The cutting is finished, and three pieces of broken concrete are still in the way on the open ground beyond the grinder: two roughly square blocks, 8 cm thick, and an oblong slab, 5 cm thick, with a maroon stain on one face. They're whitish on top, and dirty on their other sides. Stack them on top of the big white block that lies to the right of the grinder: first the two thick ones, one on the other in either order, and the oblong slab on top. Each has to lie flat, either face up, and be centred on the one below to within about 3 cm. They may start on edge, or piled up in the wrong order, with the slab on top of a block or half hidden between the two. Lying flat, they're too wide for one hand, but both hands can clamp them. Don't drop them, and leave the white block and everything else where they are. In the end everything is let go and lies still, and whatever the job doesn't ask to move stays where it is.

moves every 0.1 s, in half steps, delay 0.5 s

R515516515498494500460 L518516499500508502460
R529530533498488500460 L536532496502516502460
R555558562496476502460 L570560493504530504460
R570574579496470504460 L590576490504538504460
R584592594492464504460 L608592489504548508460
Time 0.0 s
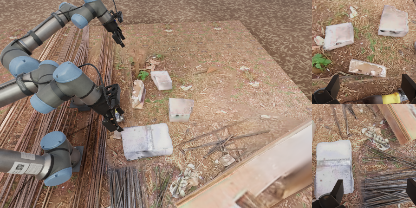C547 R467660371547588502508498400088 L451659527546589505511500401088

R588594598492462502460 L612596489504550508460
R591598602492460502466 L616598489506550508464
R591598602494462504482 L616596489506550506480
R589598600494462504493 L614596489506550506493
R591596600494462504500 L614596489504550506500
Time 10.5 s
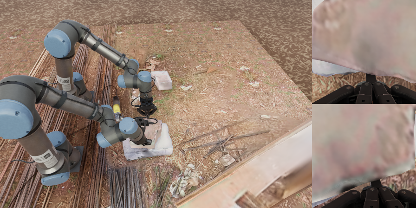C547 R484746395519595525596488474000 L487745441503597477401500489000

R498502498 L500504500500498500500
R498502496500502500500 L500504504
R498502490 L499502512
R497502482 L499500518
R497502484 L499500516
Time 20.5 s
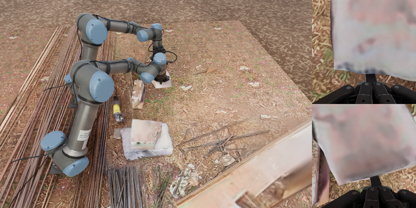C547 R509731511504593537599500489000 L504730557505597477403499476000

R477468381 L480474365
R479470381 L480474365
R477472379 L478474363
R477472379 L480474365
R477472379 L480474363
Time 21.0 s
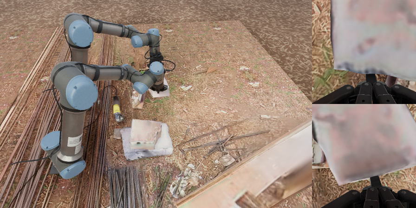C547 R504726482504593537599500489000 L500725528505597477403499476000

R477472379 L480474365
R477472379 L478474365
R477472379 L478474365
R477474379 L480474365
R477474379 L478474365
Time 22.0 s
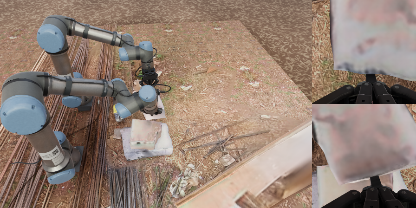C547 R494716424504593537599500489000 L489716470505597477403499476000

R488528449 L493526436
R491542470 L496542458
R495546484 L497548470
R498538498 L497538484
R498526502 L499524488
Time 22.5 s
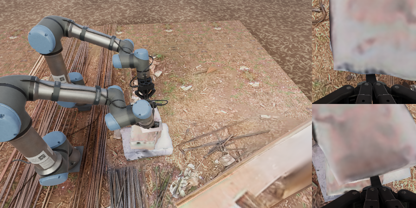C547 R490715401504593537599500489000 L485714447505597477403500476000

R500508506 L500506492
R498502504 L500500492
R500496506 L500496492
R500496506 L500496492
R500496506 L502494492
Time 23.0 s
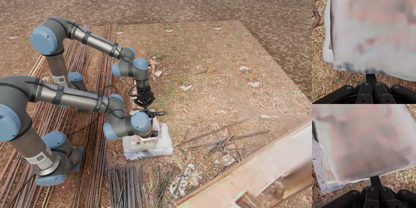C547 R489724396504593537599500489000 L485724442505597477403500476000

R500496506 L502494492
R500494506 L502494492
R500494506 L502494492
R500494506 L502494492
R500494506 L502494492
R500494506 L502494492
R500496506 L502494492
R500496506 L502494492
R500502506 L502502492
R500508504 L502508494
R498514504 L502512494
R498512504 L500512494
R498508504 L500508494
R500504502 L500504494
R498504502 L502502496
R498504500500500500500 L500502498
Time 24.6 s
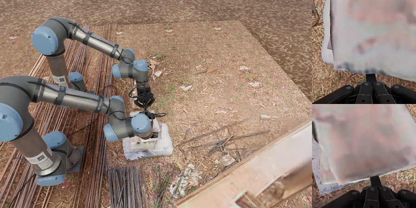C547 R489726396504593538599500490000 L485726442505597477403500476000

R498504498 L500502502
R500502496498502500500 L500500504500498500500
R499502488 L501498512
R499502480 L501498518
R499500484 L499498514
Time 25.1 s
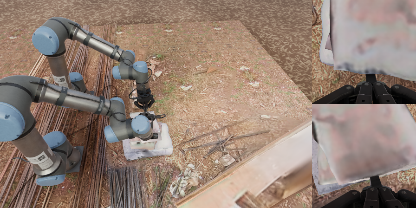C547 R489728396504593538599500490000 L485728442505597477403500476000

R500498492 L498498506
L498496500
L500496500
L500496498
hold
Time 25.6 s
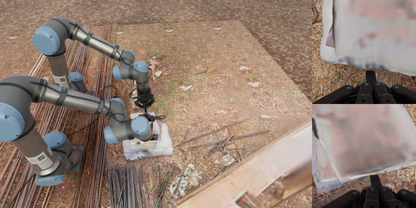C547 R489729393505593537599500489000 L485729444506597477403500475000

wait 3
R500476498 L500474504
R500450494 L500450506
R500408494500500502500 L499408520
R498386496500500504500 L497386530500500502500
R486406545497500516500 L488404579501502512500
R472446587495502526500 L479444617501502522500
R462492630494502536500 L473492651501502530500
R460510634494502538500 L473508655501502530500
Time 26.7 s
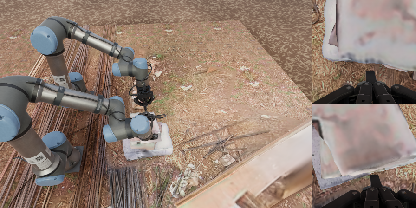C547 R489721392504593537599500489000 L484721445505597477403499475000

R458522642494502540500 L471522657501504530500
R458520640494504540500 L471522657501504530500
R458520640494504538500 L471522655501502532500
R460520640494502538500 L471520657501502532500
R460522640492502538500 L471520657501502532500
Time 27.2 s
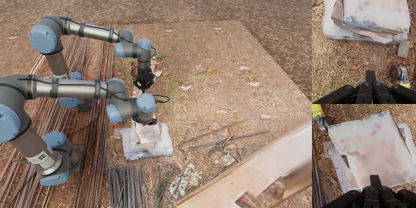C547 R483709411486593534597520487000 L480708471489597477404484476000

R460522640492502540500 L471520657501502530500
R458520640492502540500 L471522657501502532500
R458520640494502538500 L469522658501504532500
R458524640494504538500 L471526655501504532500
R458530638494504538500 L471532653501502530500
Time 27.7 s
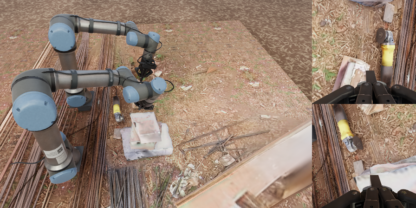C547 R474713443458586530586548484000 L473712506466591479410461478000

R463558622494502534500 L474560637501502528500
R469584606495502530500 L477584621501502524500
R479602569495502520500 L484600579501502516500
R486600547497500512500 L490600550500500510500
R493582518 L495584518
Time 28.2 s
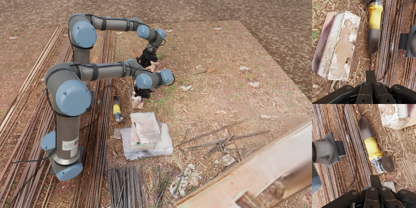C547 R465718475434570527567571479000 L466717542444581481422441479000

R494568508 L496570510
R496538500 L498538502
R498518500 L498518502
R498504500 L498504502
R498504500
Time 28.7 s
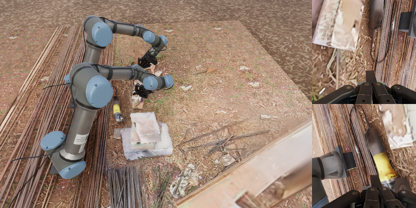C547 R460737491425561526556579476000 L463737559434573482430432479000

hold
hold
hold
hold
hold
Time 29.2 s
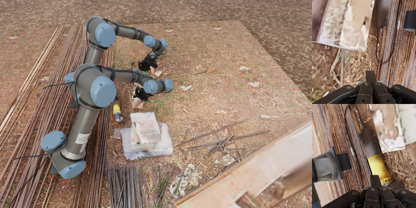C547 R460742491425561526556579476000 L463742560434573482430432479000

R498522502500502502500 L500520498
R498542502 L500540498
R496572504 L500568496500502500500
R496584504498502500500 L502580494
R494596506 L502590492502504500500
R494596504 L502590494
R496588506498502500500 L502582492
R496578506 L502574492500502500500
R499554516 L501550482
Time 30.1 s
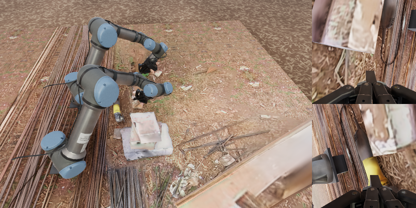C547 R460753492425560526555580476000 L463752559434573482430432480000

R499536522 L499534476
R501512522 L499514478
R501500514502502500500 L499508486
R500494508 L500502490
R500494506 L500502490
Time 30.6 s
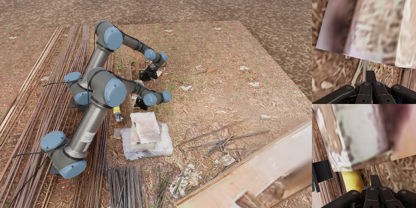C547 R459772493425561527555579474000 L463770558434573484429432481000

R502492506 L500500492498500500500
R502492506502500500500 L500498494
R502492508 L500498492
R502490508 L500500492
R502490508 L500500492
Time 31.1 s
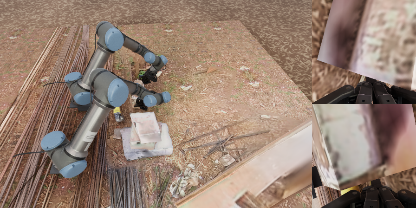C547 R459773497425560528555580474000 L463772554434573484429432481000

R502492508 L500498492
R502492508 L500498492
R502492508 L500498492
R502492508 L500498492
R502492508 L500498492
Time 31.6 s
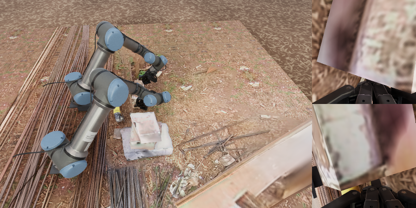C547 R459773497425560527554580474000 L463772554434573484429432481000

R502492508 L500498492
R502492508 L500498492
R502492508 L500498492
R502492508 L500498492
R502492508 L500498492
R502492508 L500500492
R502492508 L500498492
R502492508 L500498492
R502492508 L500496494
R502484508504500498500 L500490494
R502476510 L500482492
R502450508 L500456492
R500430508 L500436492
R500398510 L502406492
R500382510 L502388494
R502366510 L502372494
R502362508 L502368492
R504362500504500496500 L503368484498500496500
R506366492504500494500 L505372476498500494500
R509382474503500486500 L508388460495500486500
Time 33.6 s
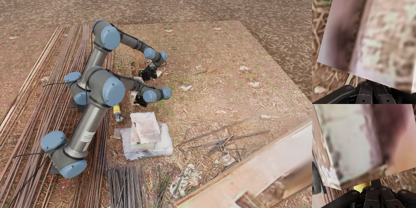C547 R459758497425560527555580474000 L462757554434573484429432481000

R512396463501502482500 L510402450497498482500
R516418445501502472500 L513422429497498474500
R519434433501502468500 L514436419497500470500
R522444415500500462500 L520448401494500462500
R524446407500500460500 L521450393494500458500
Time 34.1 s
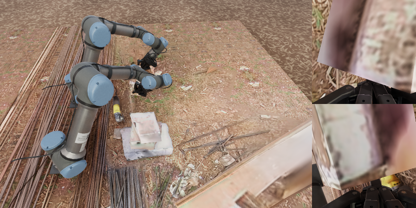C547 R459730494427563527557578475000 L463729552436575484427434482000

R528446401498500456500 L523450387496500456500
R528444401500500454500 L525448387496500454500
R527444399500500454500 L525448385496500454500
R527444399500500454500 L525448385496500454500
R527444399500500454500 L525448385496500456500
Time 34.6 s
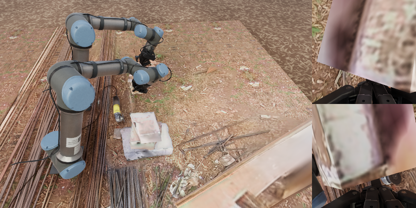C547 R463715477445579526575560474000 L467715535457588482413454482000

R529442399500500454500 L527446385496500454500
R529442399500500454500 L525444385494500454500
R529442399498500454500 L525444385494502454500
R527442399500500454500 L525444385494502454500
R527440397500500454500 L525444385496502454500
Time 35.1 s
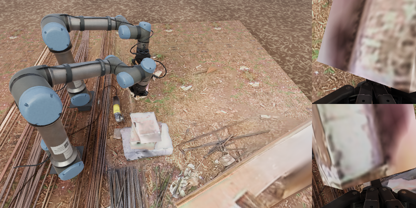C547 R469704453477594524591530473000 L473704511491598480402487483000

R527440397500500454500 L525442385496500454500
R527440397498500454500 L525442385496500454500
R527442399498500456500 L525442385494500454500
R527440397498500456500 L523442385494502454500
R526444405500500458500 L521444393494502458500
